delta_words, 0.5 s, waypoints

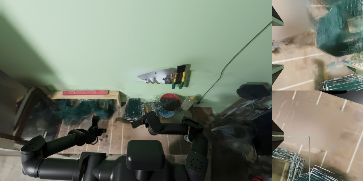R 74 1130 307, 0 100 -1, -34 1 94, 3. L -309 1154 283, 7 91 42, 99 -1 -14, 70. Camera 1329, -1 87 49, 100 1 0

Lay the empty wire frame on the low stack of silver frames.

R right 49 down 67 away 65 tipaway 1 cw 15 close 3 L right 0 open 1
